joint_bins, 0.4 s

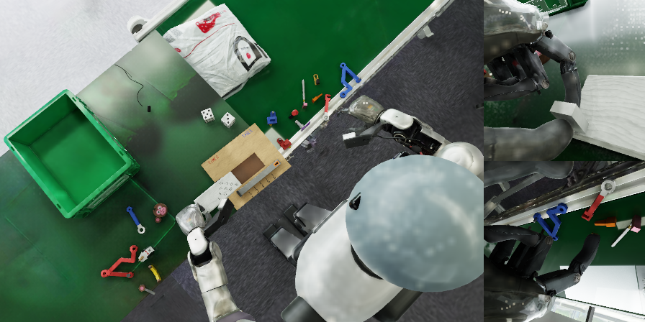R joints 29 -29 -7 -121 54 18 3, 246 -344 108, 18 18 -97, 98 -2 18, 55, tips 96 90 104, 39 160 136, 15 103 70, -4 109 76, -20 105 68. L joints -11 25 -26 -88 -49 -23 12, 366 253 36, 0 -17 -98, -100 6 -1, 9, tips 90 -113 94, 40 -130 128, 15 -101 70, -3 -112 70, -17 -107 70. Camera 246 168 1236, 14 -12 -98, -68 -73 -1

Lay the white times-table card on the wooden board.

128 128 128 128 128 128 128 152 128 128 128 128 128 128 128 128 128 128 128 128 128 128 128 129 130 129 128 128 129 128 6 128 128 128 128 128 128 128 128 128 128 128 128 128 128 128
